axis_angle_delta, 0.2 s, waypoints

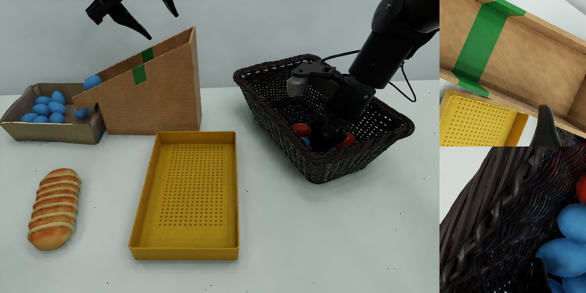R 451 -148 43, -2 28 -96, 85 -50 -17, 50. L 549 120 227, 33 -40 -85, 37 -78 51, 49. Camera 29 13 416, 75 2 -66, 1 -100 -2

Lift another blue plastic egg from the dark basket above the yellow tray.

right position: -0.1 0.6 -0.7; rotation: 0.73 -0.52 0.44 0.4; gripper: 5.0
left position: -1.6 0.2 0.7; rotation: -0.68 0.59 0.44 4.4; gripper: 4.9
